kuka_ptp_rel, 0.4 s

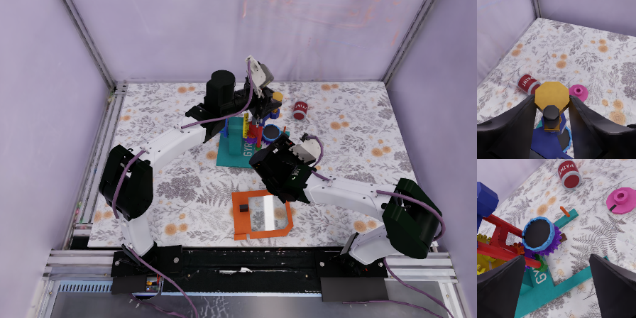R joints 54 83 51 -18 69 76, 310 -114 185, 91 -33 -26, -42 -77 -48, 70. L joints -41 105 85 10 28 7, 406 -78 302, 44 -89 -11, -90 -43 -8, 32. Camera -194 15 965, 51 2 -86, 1 -100 -1

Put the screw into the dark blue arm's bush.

R: GRIP(70.4)
L: PTP_REL {A1 0.06, A2 0.11, A3 -0.31, A4 0.43, A5 0.06, A6 0.01}
L: GRIP(0.0)
